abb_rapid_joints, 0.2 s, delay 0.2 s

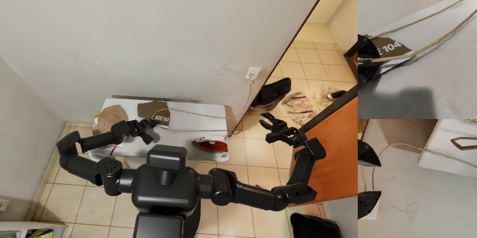R joints 28 -77 -38 -68 4 -55 35, 470 -544 220, 77 41 -48, 47 14 87, 41. L joints -64 71 -90 -125 -28 13 -26, 471 137 42, 57 -48 -67, -41 54 -73, 9. Camera -159 -45 1221, 50 1 -87, 7 -100 2
T_ROB_R: MoveAbsJ [28.3,-76.6,-37.7,-68.2,3.9,-55.0,34.8], vmax, fine, tool0;
T_ROB_R: g_MoveTo 41.4;
T_ROB_L: MoveAbsJ [-63.9,70.6,-89.7,-124.8,-28.5,13.5,-26.2], vmax, fine, tool0;
T_ROB_L: g_MoveTo 8.7;

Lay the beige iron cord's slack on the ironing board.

T_ROB_R: g_MoveTo 42.0;
T_ROB_L: MoveAbsJ [-63.6,70.7,-89.8,-125.2,-28.7,14.0,-26.0], vmax, fine, tool0;
T_ROB_L: g_MoveTo 29.3;
